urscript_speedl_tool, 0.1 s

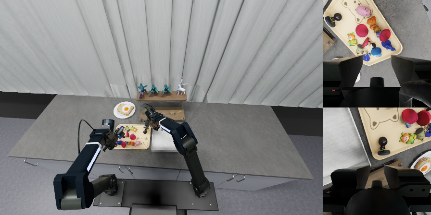R -84 863 524, -24 90 36, -92 -33 22, 30. L -281 780 372, 1 94 35, -61 29 -74, 48. Camera 987, 0 77 63, 100 0 0

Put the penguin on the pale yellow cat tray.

halt
